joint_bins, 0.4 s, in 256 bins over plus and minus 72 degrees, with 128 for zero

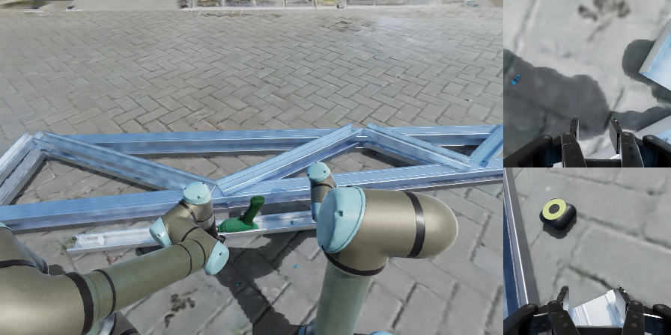R joints 83 -72 120 -148 -117 -79, 527 -364 70, 8 -47 -88, -93 29 -24, 60. L joints 51 -93 132 -130 -91 -16, 379 165 86, 0 0 -100, 39 92 0, 41. Camera -112 15 985, 71 -1 -71, -3 -100 -1

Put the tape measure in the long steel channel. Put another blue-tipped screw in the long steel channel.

116 133 140 86 129 68 213 110 124 134 126 128 131 139
